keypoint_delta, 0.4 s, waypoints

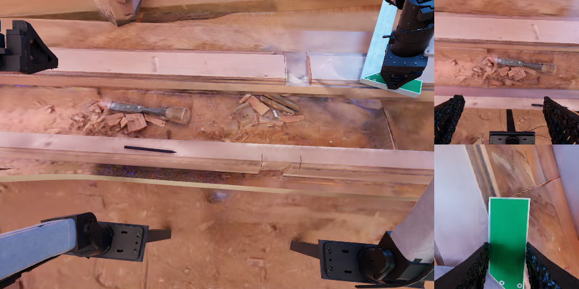R 396 426 326, 34 93 -13, -41 2 -91, 42. L -322 261 254, 6 89 45, 100 -2 -8, 94. Camera 569, -4 93 37, 100 4 0

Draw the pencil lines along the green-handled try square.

R504509502511500519490500475 L500500500
